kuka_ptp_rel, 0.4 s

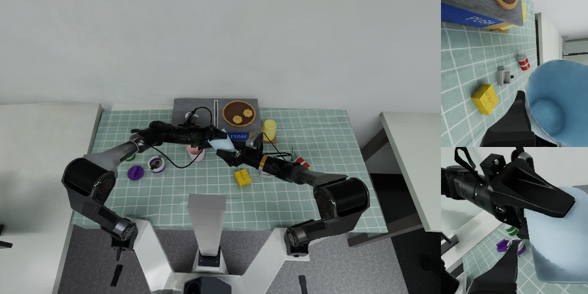R joints 20 86 -27 -55 -59 55, 273 -44 202, 45 88 -15, 76 -46 -46, 80. L joints -23 92 -57 -83 46 29, 300 -15 212, 19 -88 -43, -10 -45 89, 72. Camera -162 -24 914, 52 0 -85, 3 -100 2

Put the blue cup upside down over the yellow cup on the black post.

R: PTP_REL {A1 1.72, A2 1.34, A3 -1.14, A4 1.90, A5 0.67, A6 -0.92}
R: GRIP(79.9)
L: GRIP(30.8)
